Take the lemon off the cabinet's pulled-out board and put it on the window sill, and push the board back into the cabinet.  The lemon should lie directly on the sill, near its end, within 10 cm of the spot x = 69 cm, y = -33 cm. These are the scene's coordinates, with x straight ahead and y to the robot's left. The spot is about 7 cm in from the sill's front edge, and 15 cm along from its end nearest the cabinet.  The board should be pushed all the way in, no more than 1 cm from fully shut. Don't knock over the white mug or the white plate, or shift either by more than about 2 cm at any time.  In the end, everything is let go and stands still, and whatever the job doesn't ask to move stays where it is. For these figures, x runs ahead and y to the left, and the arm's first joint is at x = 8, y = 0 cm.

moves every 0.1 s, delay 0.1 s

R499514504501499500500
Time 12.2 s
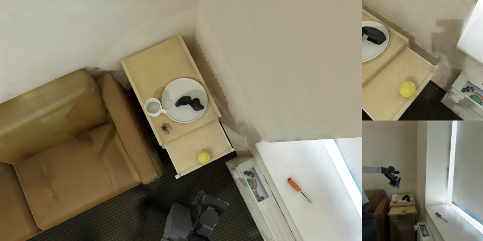C583 R535793206530568567591500459074

R499529509502499499500
R498541511503498499500
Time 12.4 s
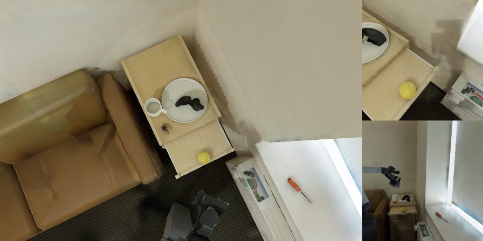C583 R535793206531566568591500459074

R496551512502498499500
R496549514503497499500
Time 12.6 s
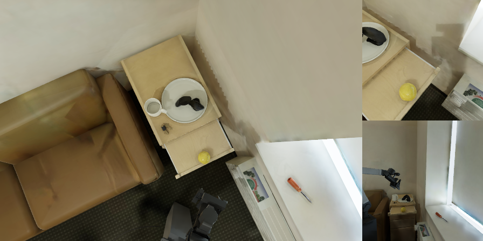C583 R535800207530566569591500460074

R497545517505497498500
R498545519506497498500
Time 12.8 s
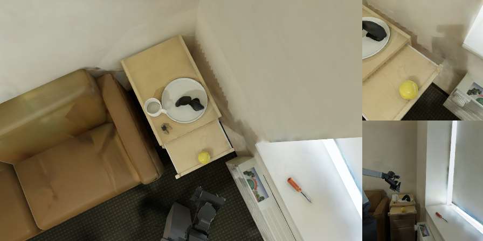C583 R534807209530565570592500461074

R498549520505498498500
R498552519504498499500
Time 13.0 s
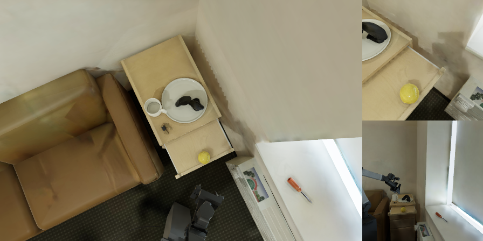C583 R534812211530562572592500462074

R497553518504497499500
R497552516504497499500
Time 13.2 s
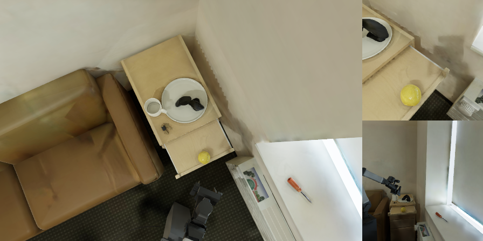C583 R534820214529561574593500463074

R497550516505497498500
R496550516505497498500
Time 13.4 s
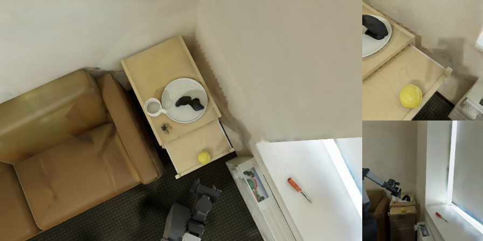C583 R534827216529560575593500464074

R495550516505497498500
R496548515506497498500
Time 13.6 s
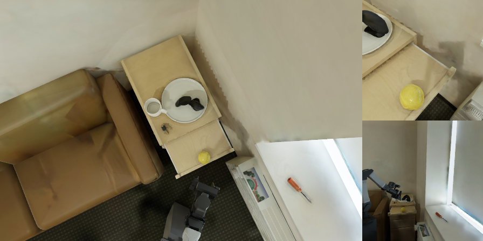C583 R534835218529558576594500465074

R496548514506497498500
R495547513506497498500
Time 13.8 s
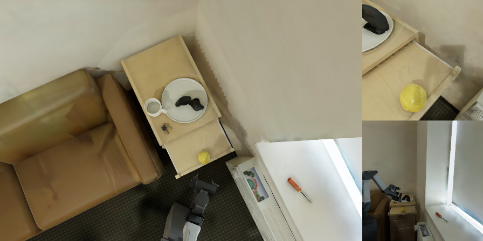C583 R533842220528556578594500466074

R494545513506497498500
R493542512506497498500
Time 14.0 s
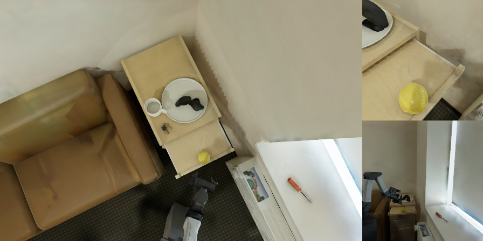C583 R534850223528555579594500467074

R494536509506497498500
R495530506505497498500
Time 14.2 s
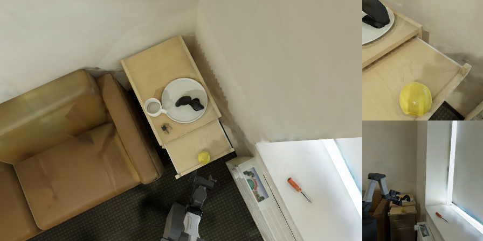C583 R533856225528552581595500468074

R495520503503498499500
R494517501502498499500
